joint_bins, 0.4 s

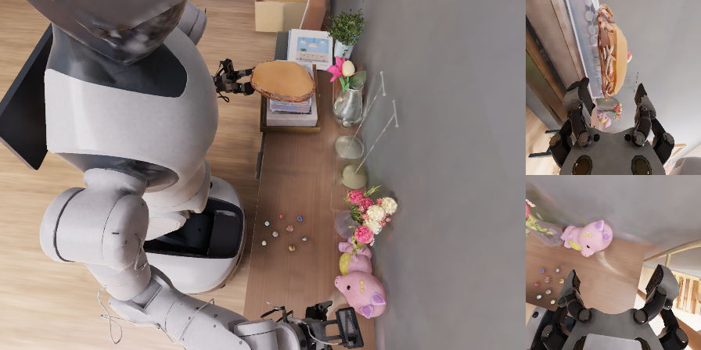R joints -87 -72 113 -116 -58 -25 67, 451 -355 229, 76 19 -62, 26 -97 2, 121. L joints 123 -102 -140 -84 -38 -40 -60, 136 479 160, 98 21 8, -8 -1 100, 75. Camera 270 -334 972, -5 44 -90, 99 11 0

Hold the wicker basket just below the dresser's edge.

128 128 128 128 128 128 128 255 124 129 129 125 136 131 135 69
